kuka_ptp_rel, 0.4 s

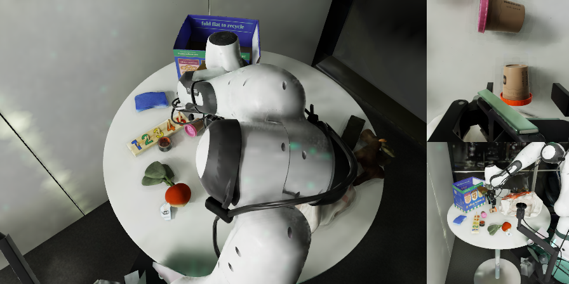R joints -7 26 32 -112 -19 132 133, 564 236 71, 1 -1 -100, 99 -13 1, 74. Camera -52 -1 981, 50 21 -84, 40 -92 0

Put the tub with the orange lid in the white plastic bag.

PTP_REL {A1 1.25, A2 2.85, A3 -1.69, A4 0.20, A5 -1.34, A6 2.18, A7 0.42}
GRIP(74.5)
